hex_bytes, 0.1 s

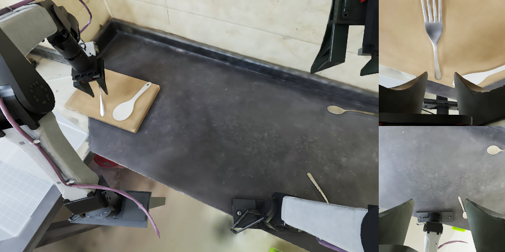R 268 249 220, 3 89 45, 100 1 -8, 87. L -340 491 346, 1 100 -1, 98 -1 22, 45. Camera 548, -3 92 39, 100 4 0

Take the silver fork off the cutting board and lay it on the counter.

8008008008008008000008017FB8058008008007B5
